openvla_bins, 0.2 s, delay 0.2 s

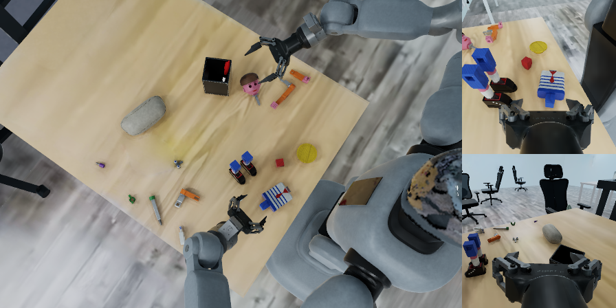R 63 -264 1239, -84 44 31, -39 -89 22, 101. L 82 166 1273, 52 -32 80, 67 72 -15, 89. Camera 1356, -1 -22 -97

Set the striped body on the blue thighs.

128 128 128 128 127 128 253 130 129 129 128 128 132 224
